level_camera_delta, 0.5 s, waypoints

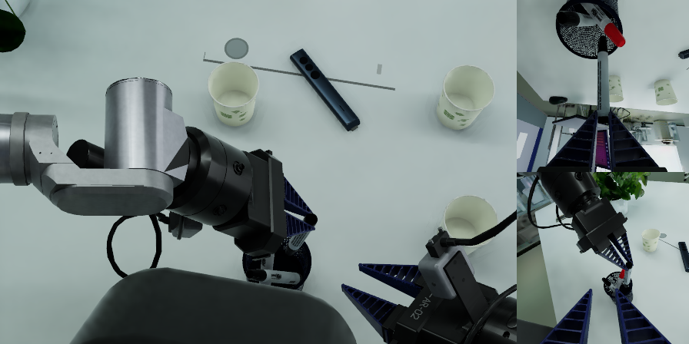R 108 863 201, -76 41 50, 62 25 74, 32. L 58 938 290, 58 82 -1, -4 4 100, 16. Camera 1140, 0 94 35, 100 0 0

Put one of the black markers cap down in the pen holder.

R500500500500500500501 L490548497499499501484
